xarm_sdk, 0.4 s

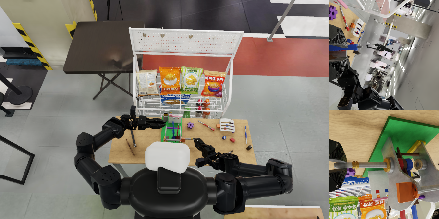R 387 -202 76, 77 47 -43, 50 -3 87, 11. L 446 16 208, -6 -100 0, -94 5 34, 21. Camera -112 20 1347, 50 -1 -86, 0 -100 1
right.set_servo_cartesian([386.8, -201.8, 76.1, 116.4, -14.8, 114.0])
right.set_gripper_position(100)
left.set_servo_cartesian([445.7, 16.3, 207.7, 90.0, -70.3, -3.3])
left.set_gripper_position(190)

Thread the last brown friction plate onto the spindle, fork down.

right.set_servo_cartesian([387.5, -205.0, 76.0, 116.2, -14.5, 114.0])
right.set_gripper_position(0)
left.set_servo_cartesian([445.7, 16.3, 207.7, 90.1, -70.3, -3.4])
left.set_gripper_position(199)
